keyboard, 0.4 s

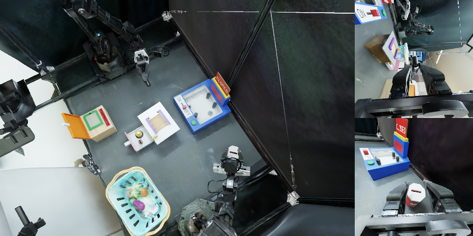R 251 1063 182, 20 27 94, 96 -25 -13, 37. L -139 983 484, 31 0 -95, 0 -100 0, 18. Camera 1193, 0 95 30, 100 0 0

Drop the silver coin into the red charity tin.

R> a10 r4 w19 k7 q6 l13 L> x5
